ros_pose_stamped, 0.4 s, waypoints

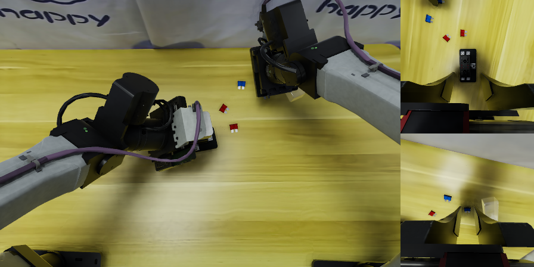R 405 -128 21, 41 10 -91, 23 -97 -1, 33. L 268 57 39, 17 -69 -70, -98 -22 -2, 68. Camera 143 11 629, 23 2 -97, 3 -100 -1
right_pose: {position: {x: 0.4047, y: -0.1279, z: 0.0211}, orientation: {x: -0.970, y: -0.111, z: -0.213, w: 0.027}}
right_gripper: {position: 0.0329}
left_pose: {position: {x: 0.2678, y: 0.0573, z: 0.0389}, orientation: {x: 0.718, y: -0.579, z: 0.307, w: 0.233}}
left_gripper: {position: 0.0682}

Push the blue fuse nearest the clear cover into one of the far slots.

right_pose: {position: {x: 0.4040, y: -0.1286, z: 0.0174}, orientation: {x: -0.970, y: -0.111, z: -0.213, w: 0.029}}
right_gripper: {position: 0.0335}
left_pose: {position: {x: 0.2899, y: 0.0568, z: 0.0783}, orientation: {x: 0.665, y: -0.545, z: 0.433, w: 0.271}}
left_gripper: {position: 0.0698}
